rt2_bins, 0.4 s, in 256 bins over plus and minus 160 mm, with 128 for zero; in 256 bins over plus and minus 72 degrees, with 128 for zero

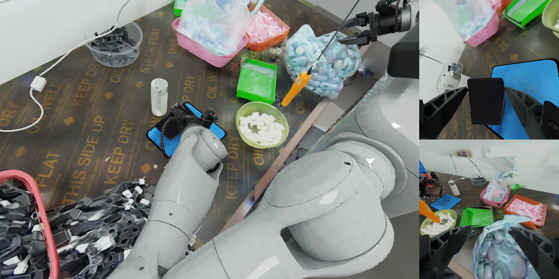R 254 -504 283, 69 42 -59, 51 -86 -2, 79. L 393 74 115, 68 -46 -57, -72 -30 -62, 71. Camera 74 405 747, 28 -45 -85, -67 -73 16

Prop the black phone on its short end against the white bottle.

0 128 128 128 128 128 128 0 149 127 139 88 134 179 158
